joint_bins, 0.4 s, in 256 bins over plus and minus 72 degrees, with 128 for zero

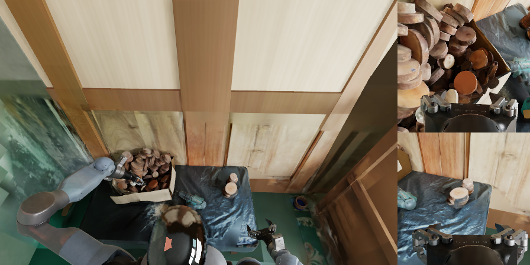R joints -110 77 73 137 17 -32 -40, 304 -331 179, 79 22 -57, 28 -96 3, 104. L joints 118 27 -66 -86 -87 34 35, 517 311 175, 22 -46 -86, -61 -75 25, 85. Camera -99 -56 1296, 68 3 -74, 4 -100 -1

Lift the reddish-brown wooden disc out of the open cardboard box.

128 128 128 128 128 128 128 255 142 159 138 162 127 121 165 208
